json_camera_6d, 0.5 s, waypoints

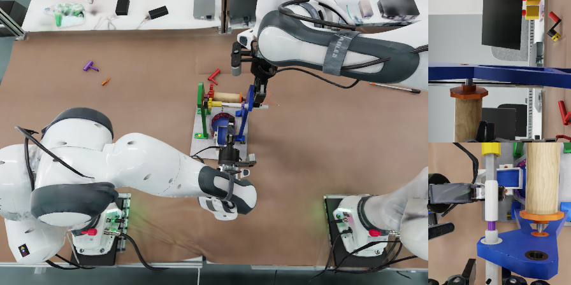R 142 -140 704, 0 59 81, 10 -80 59, 27. L 63 -84 800, 8 -97 23, 4 24 97, 0. Camera 930, -3 -33 -94
{"right": {"position": [0.142, -0.140, 0.704], "rotation": [-0.995, -0.078, 0.055, 0.096, -0.802, 0.590], "gripper": 0.027}, "left": {"position": [0.063, -0.084, 0.800], "rotation": [0.996, 0.068, -0.061, 0.043, 0.237, 0.971], "gripper": 0.000}}

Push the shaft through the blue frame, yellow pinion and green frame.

{"right": {"position": [0.140, -0.140, 0.704], "rotation": [-0.996, -0.080, 0.051, 0.095, -0.804, 0.588], "gripper": 0.027}, "left": {"position": [0.066, -0.114, 0.809], "rotation": [0.995, 0.076, -0.062, 0.043, 0.231, 0.972], "gripper": 0.000}}
